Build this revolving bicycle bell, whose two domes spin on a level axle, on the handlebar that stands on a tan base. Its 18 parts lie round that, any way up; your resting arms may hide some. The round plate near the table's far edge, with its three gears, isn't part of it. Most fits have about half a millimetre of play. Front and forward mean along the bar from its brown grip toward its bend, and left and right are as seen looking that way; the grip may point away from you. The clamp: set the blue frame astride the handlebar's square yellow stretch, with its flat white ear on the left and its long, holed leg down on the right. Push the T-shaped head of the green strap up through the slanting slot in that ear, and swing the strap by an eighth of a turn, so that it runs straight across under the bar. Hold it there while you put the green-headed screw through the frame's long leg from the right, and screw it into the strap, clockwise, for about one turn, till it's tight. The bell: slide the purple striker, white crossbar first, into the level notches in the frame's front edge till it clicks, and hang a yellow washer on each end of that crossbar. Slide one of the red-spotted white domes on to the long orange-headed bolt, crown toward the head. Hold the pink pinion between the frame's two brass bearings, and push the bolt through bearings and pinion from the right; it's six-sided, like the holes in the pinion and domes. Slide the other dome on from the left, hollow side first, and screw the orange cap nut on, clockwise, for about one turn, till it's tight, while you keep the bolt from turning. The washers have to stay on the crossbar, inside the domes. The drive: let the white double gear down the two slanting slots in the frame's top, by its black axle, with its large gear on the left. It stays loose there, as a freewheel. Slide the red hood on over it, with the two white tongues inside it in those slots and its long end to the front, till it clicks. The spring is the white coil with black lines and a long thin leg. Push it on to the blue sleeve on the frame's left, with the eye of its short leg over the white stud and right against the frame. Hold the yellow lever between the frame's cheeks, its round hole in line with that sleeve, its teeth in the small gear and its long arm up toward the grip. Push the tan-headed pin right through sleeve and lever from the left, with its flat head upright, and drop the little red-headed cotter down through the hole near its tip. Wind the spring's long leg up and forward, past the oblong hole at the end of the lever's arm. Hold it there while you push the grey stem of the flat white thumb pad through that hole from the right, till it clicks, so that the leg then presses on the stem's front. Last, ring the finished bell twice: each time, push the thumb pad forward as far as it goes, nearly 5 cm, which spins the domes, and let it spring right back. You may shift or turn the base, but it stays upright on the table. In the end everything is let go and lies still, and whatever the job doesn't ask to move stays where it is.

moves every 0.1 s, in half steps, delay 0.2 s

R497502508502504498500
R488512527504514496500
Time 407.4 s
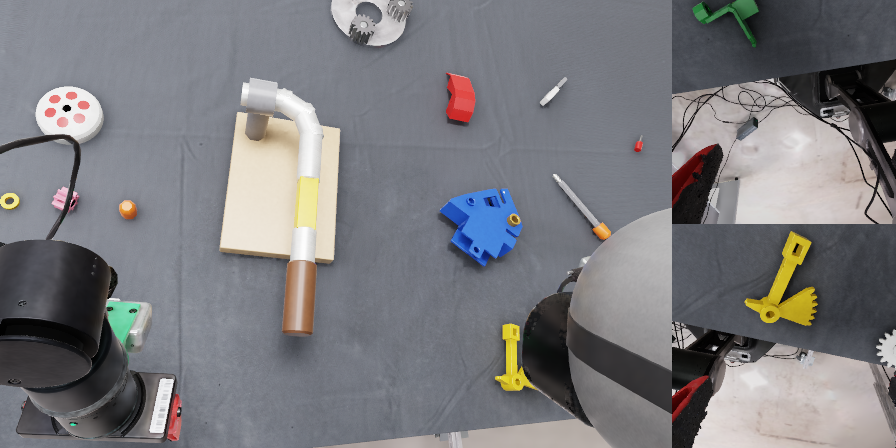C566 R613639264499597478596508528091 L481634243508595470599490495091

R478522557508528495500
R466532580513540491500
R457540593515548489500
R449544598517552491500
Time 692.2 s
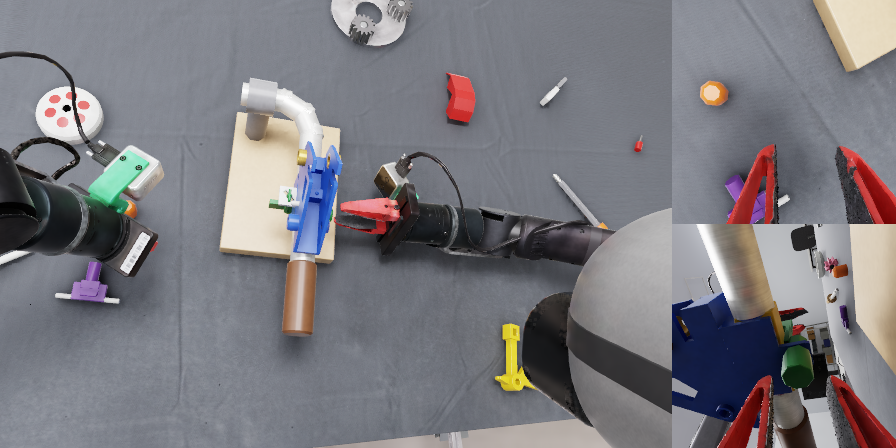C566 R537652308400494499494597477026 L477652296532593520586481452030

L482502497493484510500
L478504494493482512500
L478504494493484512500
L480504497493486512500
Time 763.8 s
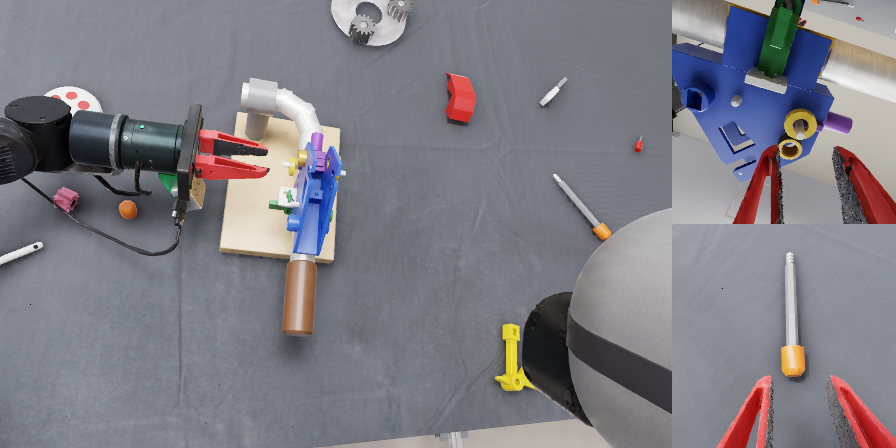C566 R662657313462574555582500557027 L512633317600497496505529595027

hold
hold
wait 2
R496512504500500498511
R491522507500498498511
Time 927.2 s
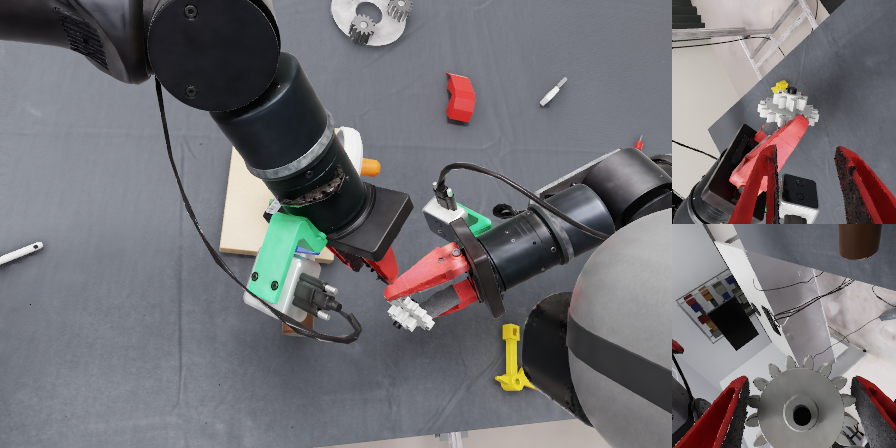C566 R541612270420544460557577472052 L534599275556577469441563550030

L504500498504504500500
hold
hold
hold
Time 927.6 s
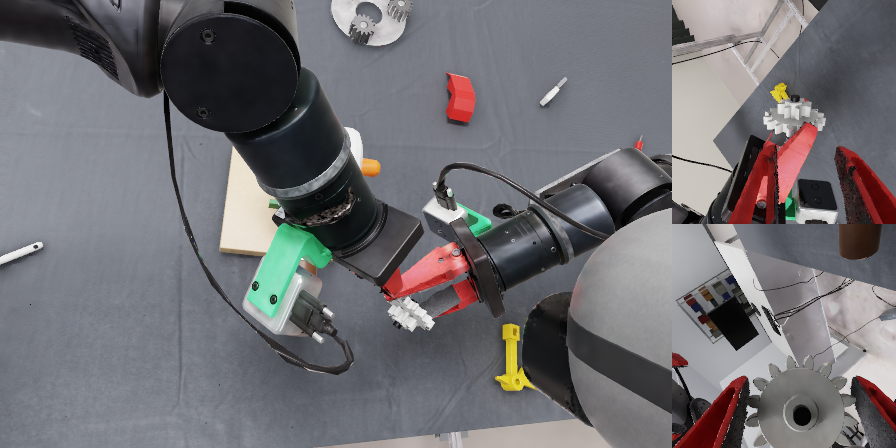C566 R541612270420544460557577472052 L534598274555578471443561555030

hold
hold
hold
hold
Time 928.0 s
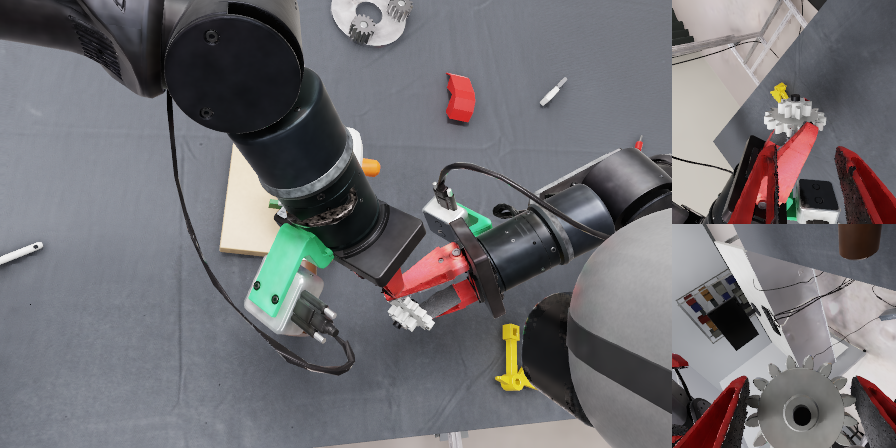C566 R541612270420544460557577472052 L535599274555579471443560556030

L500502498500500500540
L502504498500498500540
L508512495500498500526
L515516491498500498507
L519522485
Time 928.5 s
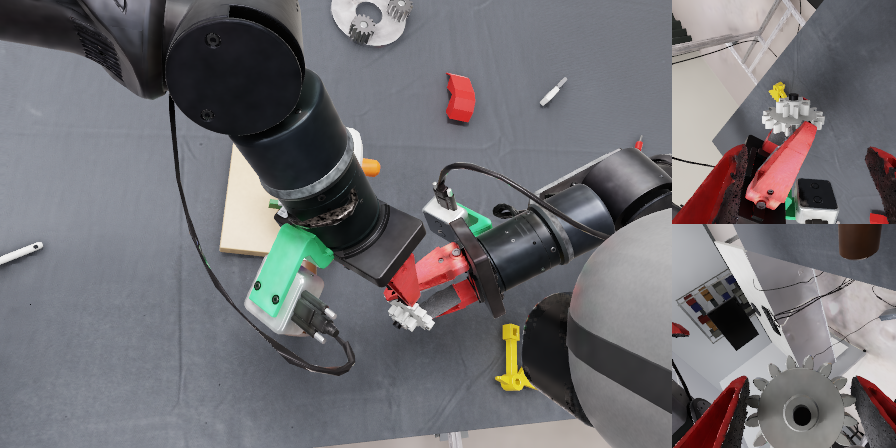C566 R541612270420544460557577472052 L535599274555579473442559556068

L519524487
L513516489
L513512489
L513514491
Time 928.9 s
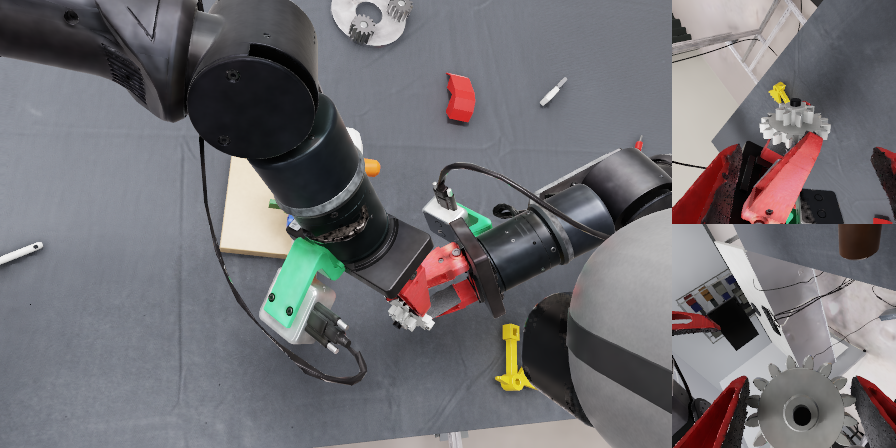C566 R541612270420544460557577472052 L538603273555579472443560556069

L513516489
L513514489
L513514491
L513514491
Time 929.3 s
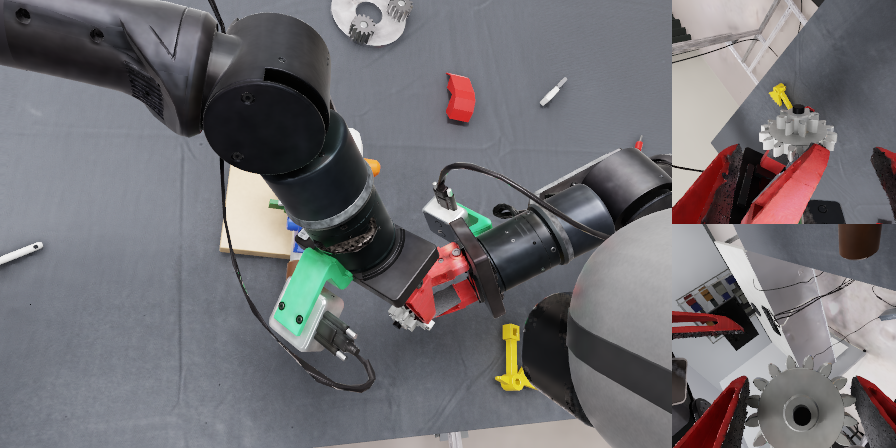C566 R541612270420544460557577472052 L540605272555579472443560556069

L511512491
L509510491
L509510493
L507510492
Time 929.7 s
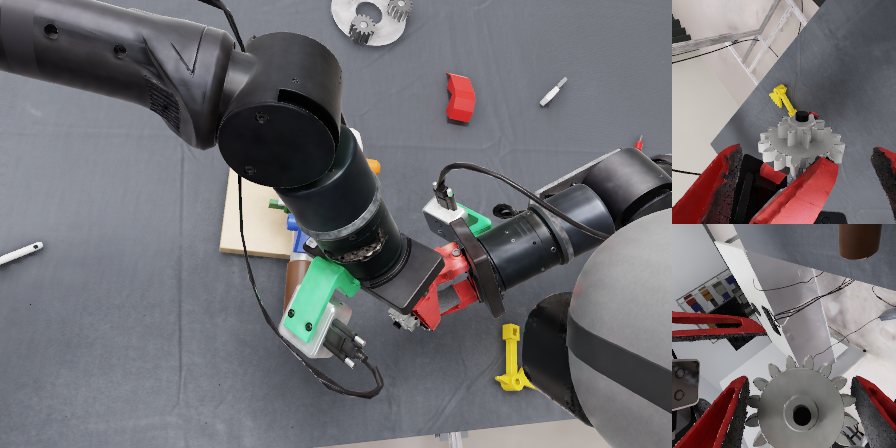C566 R541612270420544460557577472052 L542607271555579472443560556069

L507510492
L507508492
L507508492500500498500
L504506494
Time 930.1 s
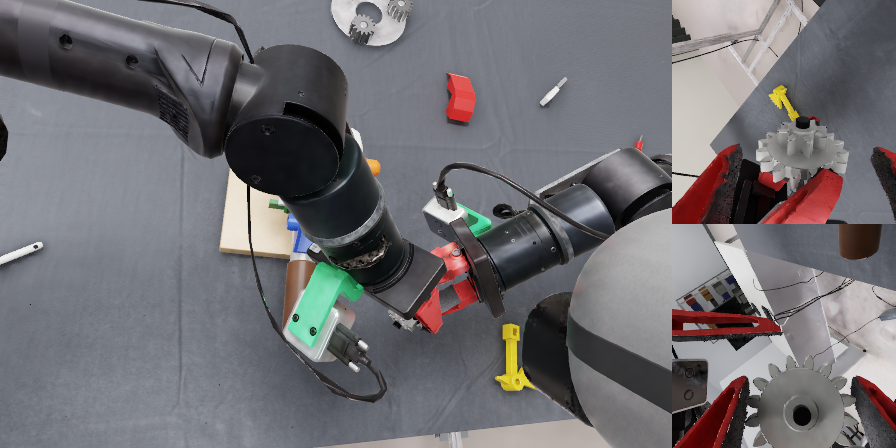C566 R541612270420544460557577472052 L543609270555579472443560556069

L504506494
L504506494
L504506494
L504506494
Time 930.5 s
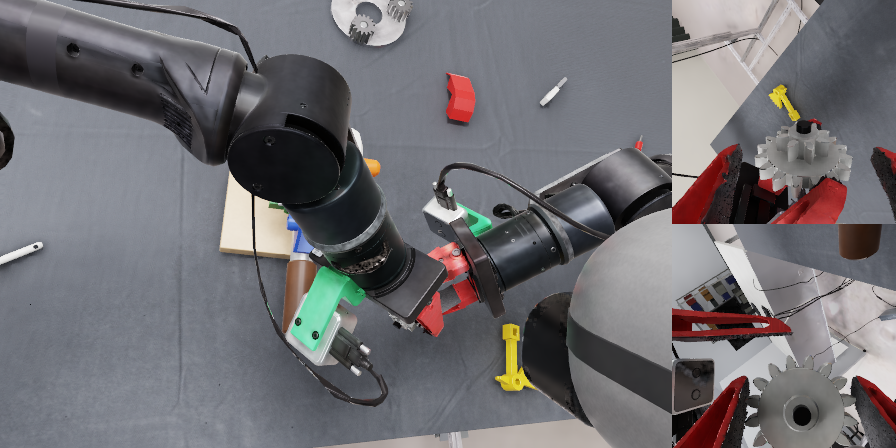C566 R541612270420544460557577472052 L544610270556579473443560557069

L504506494
L504506494
L502506494
L502506494
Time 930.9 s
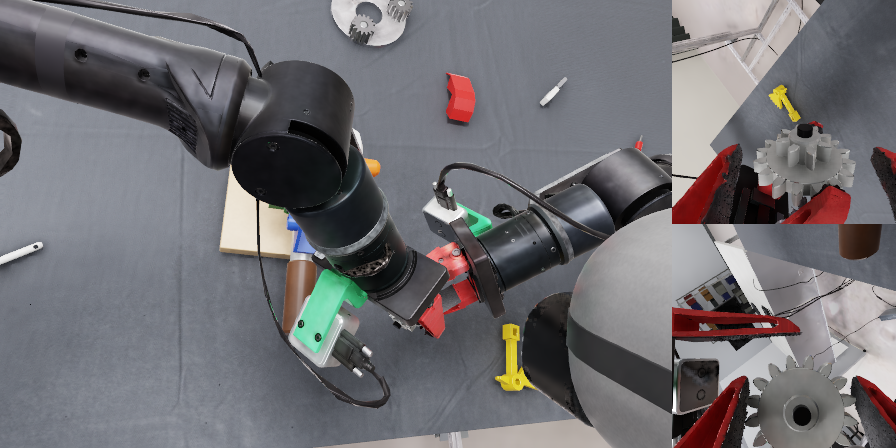C566 R541612270420544460557577472052 L544610270556579473443560557069

L502506494
L504506494
L502506494
L502506494
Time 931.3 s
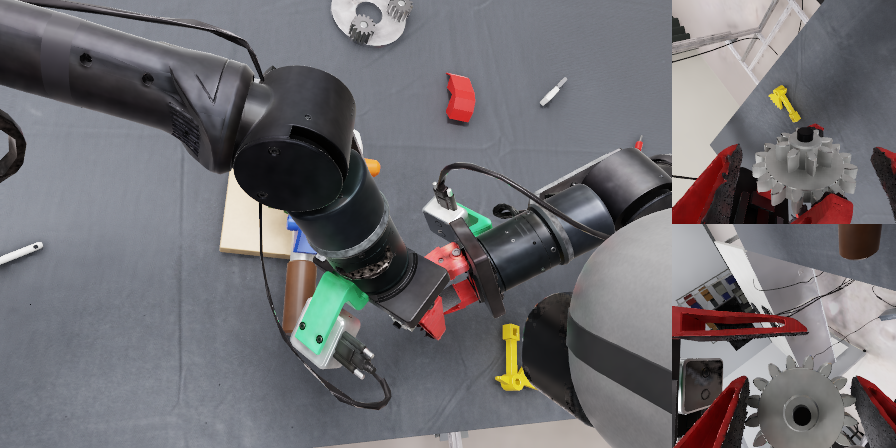C566 R541612270420544460557577472052 L545611269556578473443560557069

L500504494
L500504494
L500502496
L500502496
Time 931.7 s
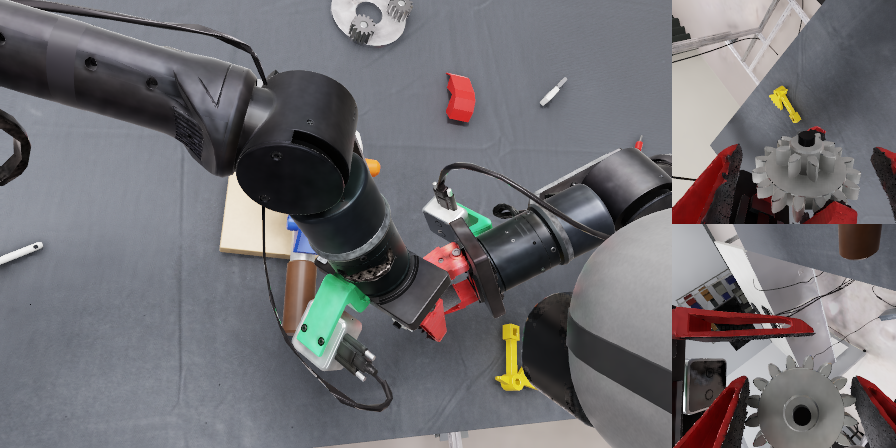C566 R541612270420544460557577472052 L545612269556578473444560557069

hold
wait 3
L500500500500500502460
L500500500500500502460
L500500500500500500460
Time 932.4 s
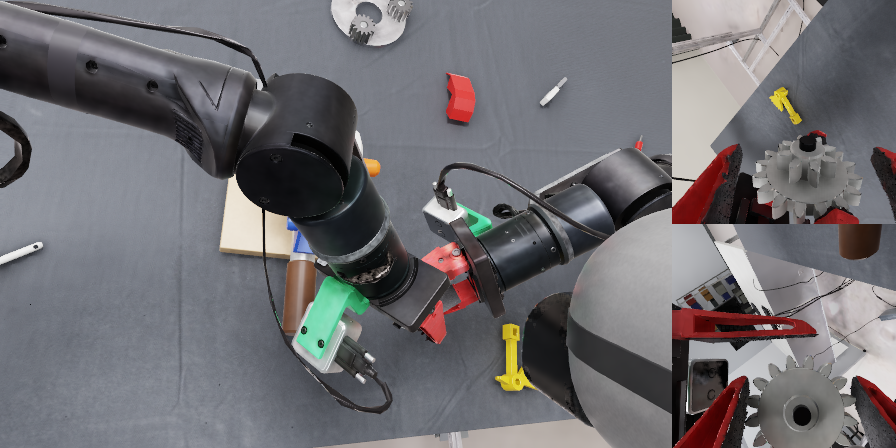C566 R541612270420544460557577472052 L545612269556578472443560556055

L500500500500500500460
L500500502500500500460
L500500502500500500460
hold
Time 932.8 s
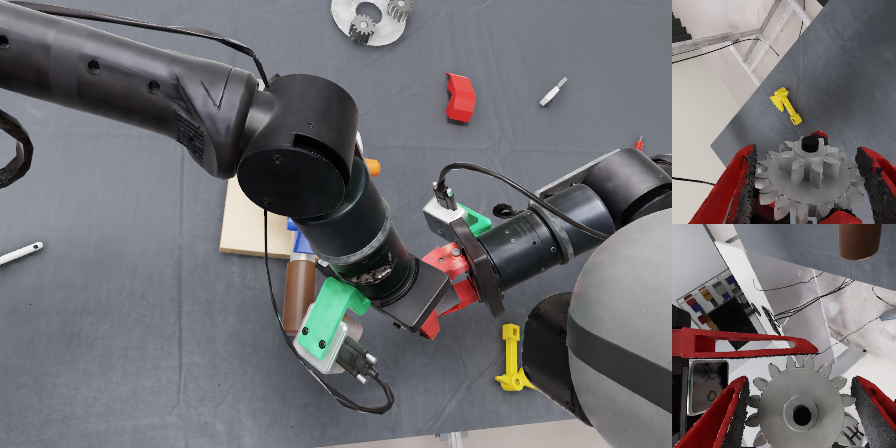C566 R541612270420544460557577472052 L545612268556578472443560556052

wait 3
R500500500500500500514
R500502500500500500510
R500502500500500500507
hold
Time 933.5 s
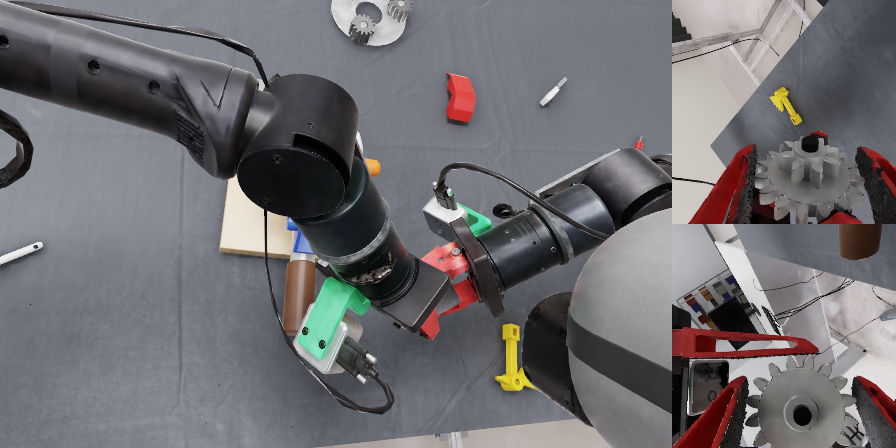C566 R541612270419544460556578471061 L545612268556578472443560556052

R508500505
R512496507
R515496509
R515496511
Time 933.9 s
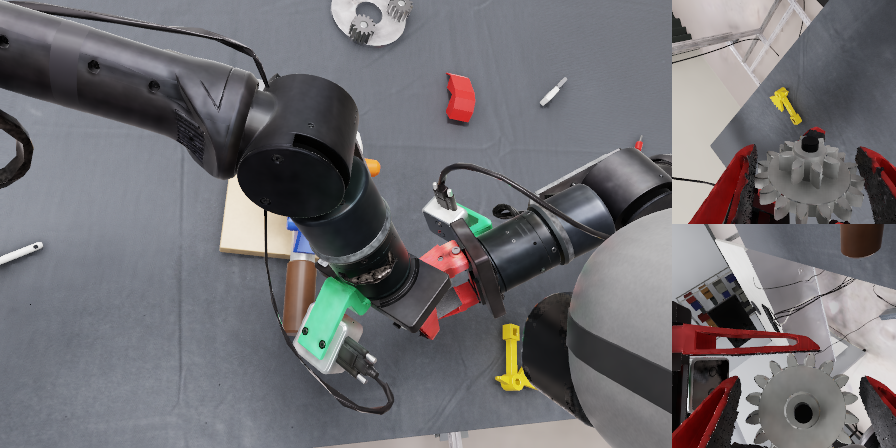C566 R541612269420543459556578472061 L545612268556578472443560556052

R511498511
R511498509
R511498509
R513496509
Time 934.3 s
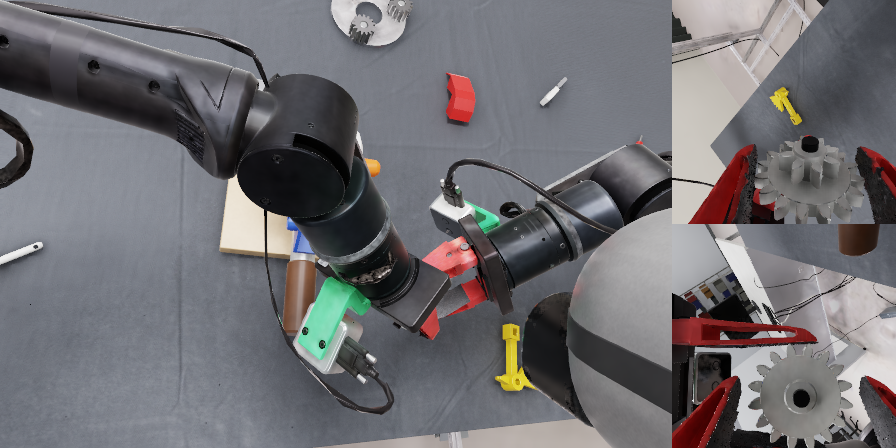C566 R543611270420543459556578472061 L545612268556578472443560556052

R511496509
R511498509
R511498509
R510500507
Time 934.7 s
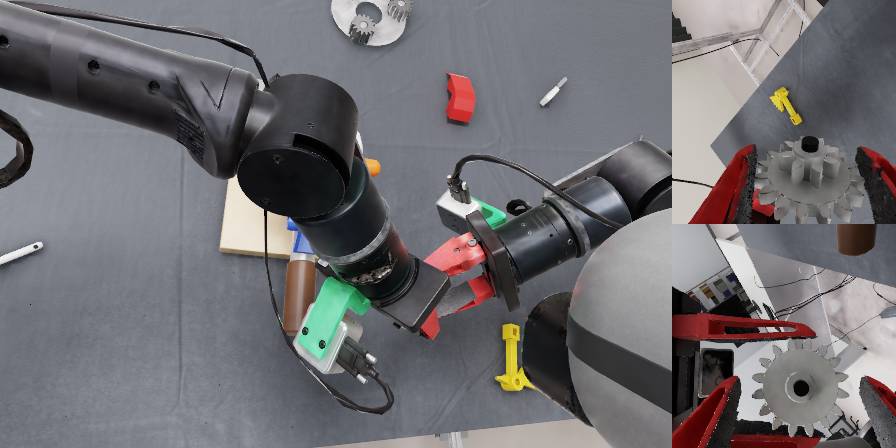C566 R544610271420543459556578472061 L545612268556578472443560556052

R510500507
R510500507
R510498507
R508498507
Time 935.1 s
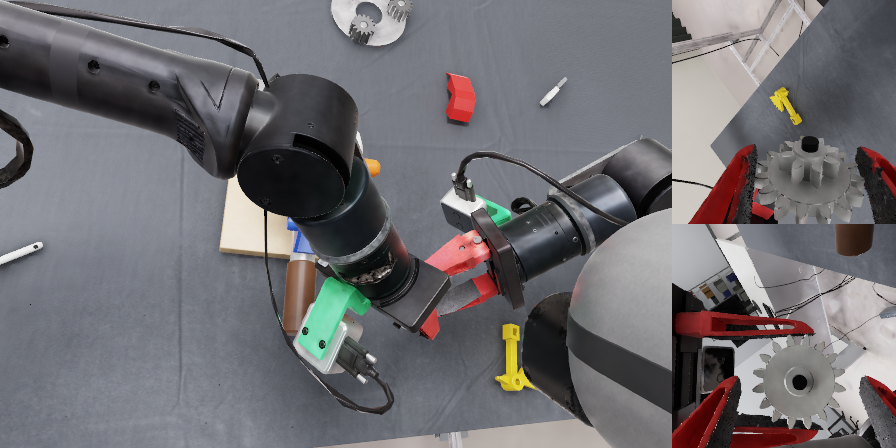C566 R545610271419543459556578472061 L545612268556578472443560556052

R508498507
R510500507
R510500507
R510500507
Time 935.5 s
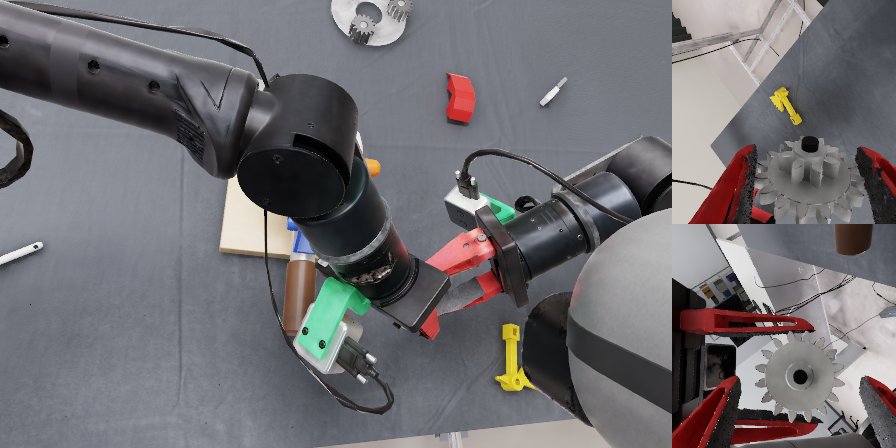C566 R546609272420543459556578472061 L545612268556578472443560556052

R510498507
R510498507
R508500507
R506500506
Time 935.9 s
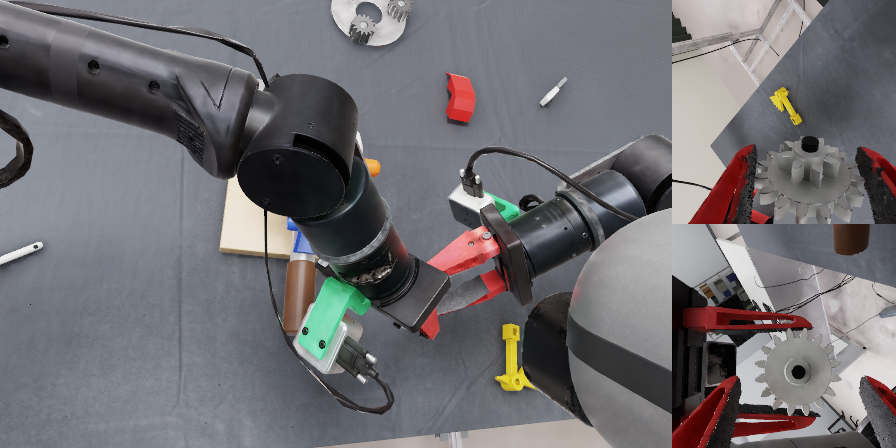C566 R547609272419543459556578472061 L545612268556578472443560556052

R506500504
R506502504
R504502504
R504502504
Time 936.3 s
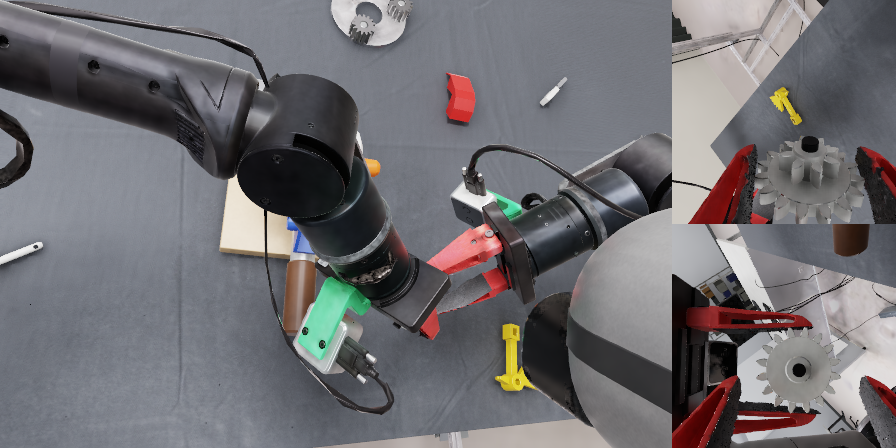C566 R548609273420543460556578472061 L545612268556578472443560556052

R504500502
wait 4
R500502500502500498500
R500510504504500498500
R501522510510500497500
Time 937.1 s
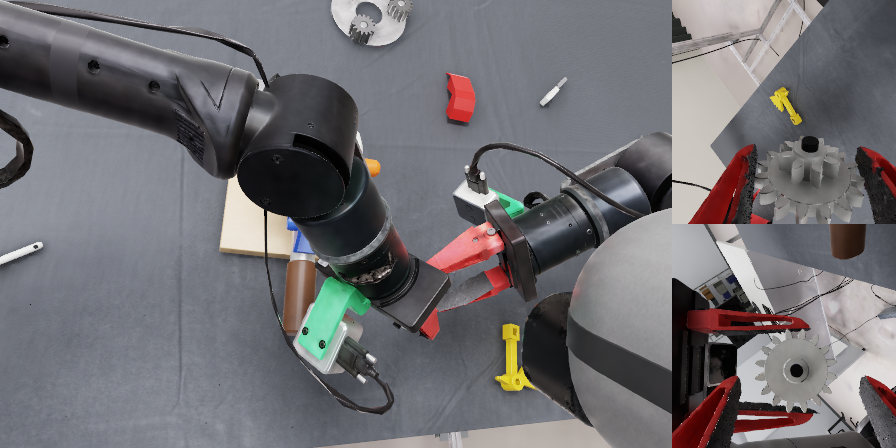C566 R548609273420544460557577472061 L545612268556578472443560556052

R503534516513500493500
R502544522515500491500
R504554528519500489500
R504564532523500488500
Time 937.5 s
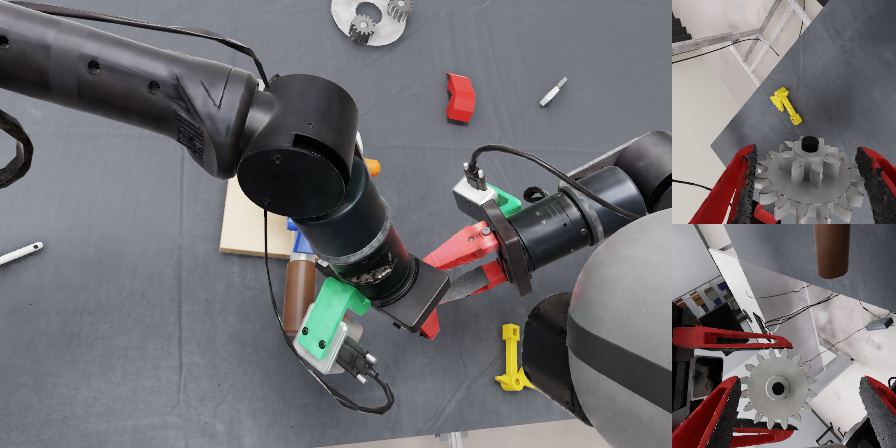C566 R549614277422551465560577479061 L545612268556578472443560556052

R505570538525502486500
R507576545525502484500
R510580551527504482500
R514584559532504480500
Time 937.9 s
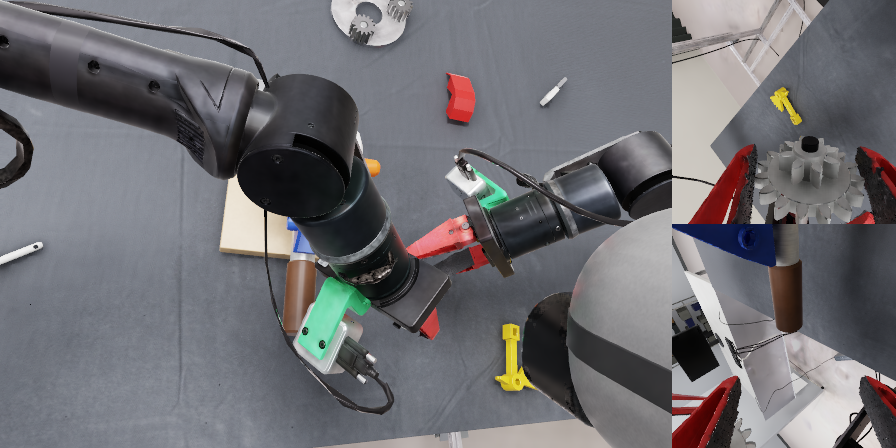C566 R552628286427565477568573493061 L545612268556578472443560556052

R517584563534506480500
R521584572534508478500
R525582574536510477500
R528576580538512477500
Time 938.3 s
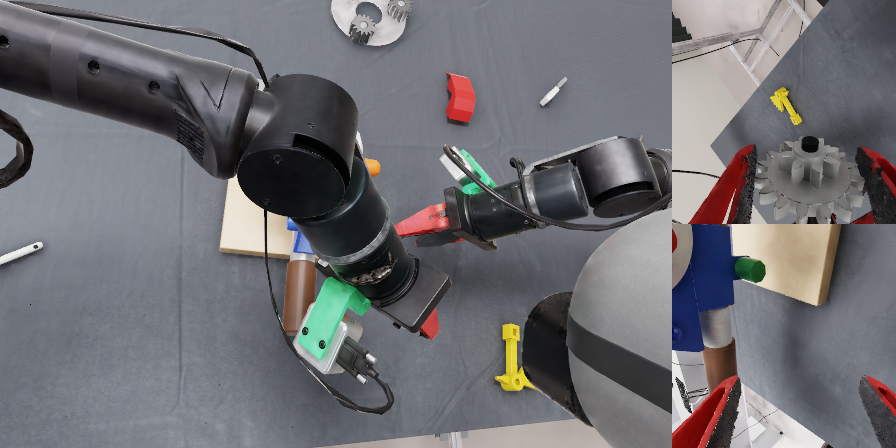C566 R557644301438578498578562507061 L545612268556578472443560556052

R532570581536514477500
R536564581536516475500
R538556581538516477500
R538546579538518479500
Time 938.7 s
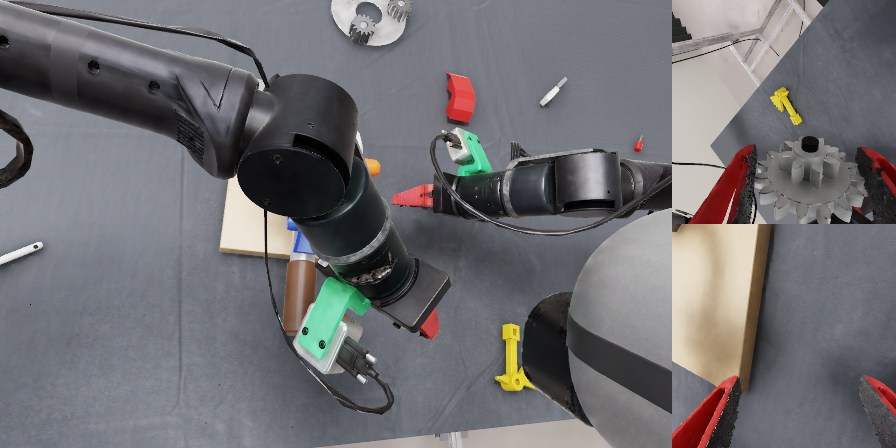C566 R566658320455585528589543514061 L545612268556578472443560556052

R545538576538520477500
R543528567538518479500
R540520561538518481500
R540514555535518483500
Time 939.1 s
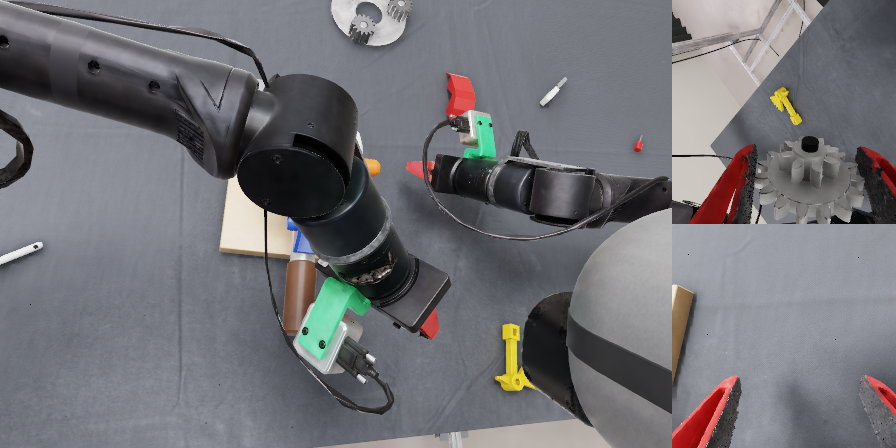C566 R576664337475578557597523511061 L545612268556578472443560556052

R539506547533518484500
R535500539533518486500
R532496532531516488500
R526494524529514490500
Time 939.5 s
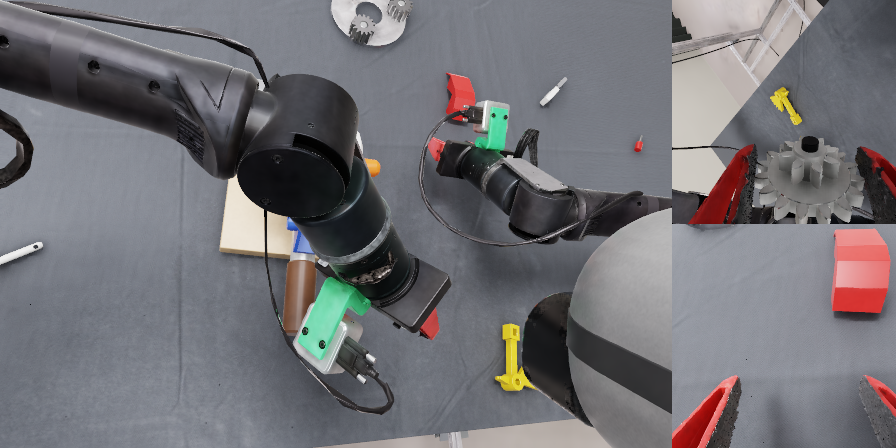C566 R587663349493562578600508502061 L545612268556578472443560556052

R523490518527512492500
R517490511523510494500
R514492507518508495500
R510494505516506497500
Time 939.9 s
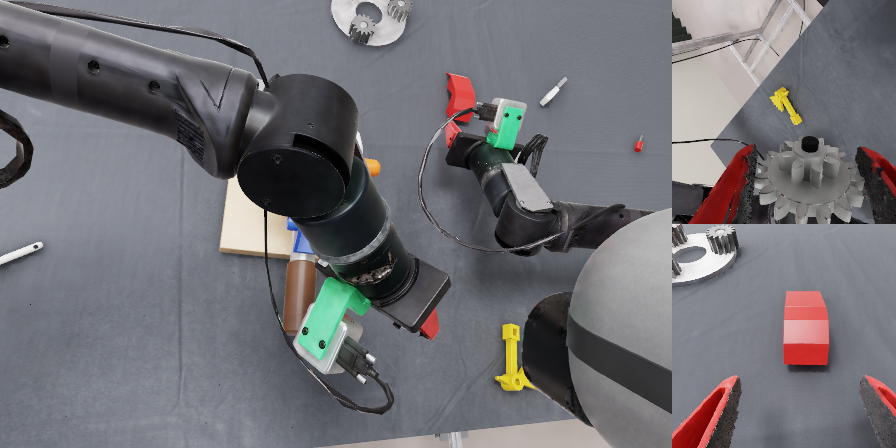C566 R594660355505545589600501493061 L545612268556578472443560556052

R504496502512506499500
R498500500506504500500
R490500497
R490500497
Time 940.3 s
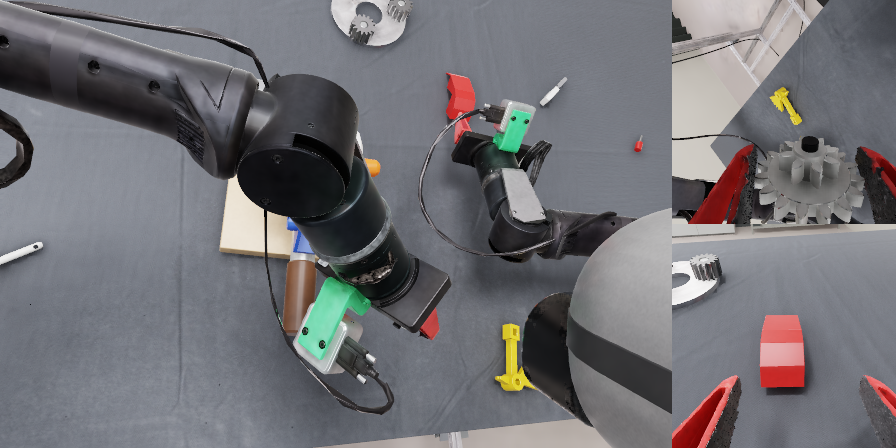C566 R596659356510538592599499489061 L545612268556578472443560556052

R492500497
R492502497
R492500497
R494502498
R496500500
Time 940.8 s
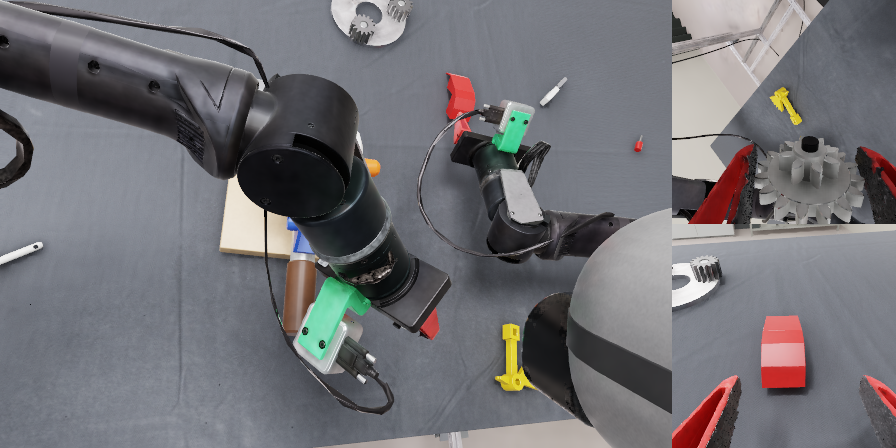C566 R596659356510538592599500489061 L545612268556578472443560556052

hold
hold
hold
hold
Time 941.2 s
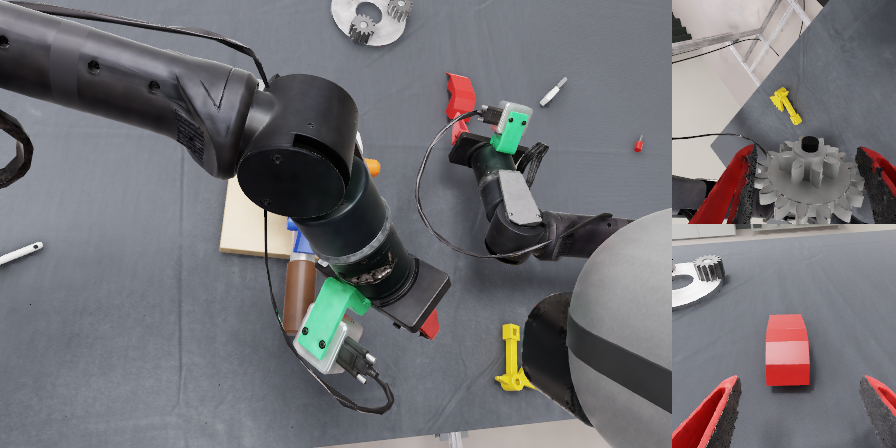C566 R595659355510537592599500489061 L545612268556578472443560556052

R498510506500498500492
R497520512500498500492
R497520510500498500495
R495520510
R495520510
R495518510
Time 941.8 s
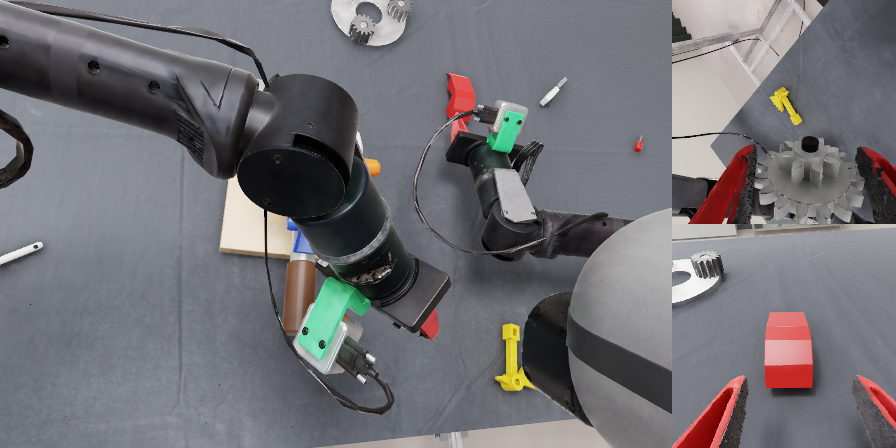C566 R595662358509537592600500490053 L545612268556578472443560556052

R495516510
R495516510
R497516510498498500500
R497514508
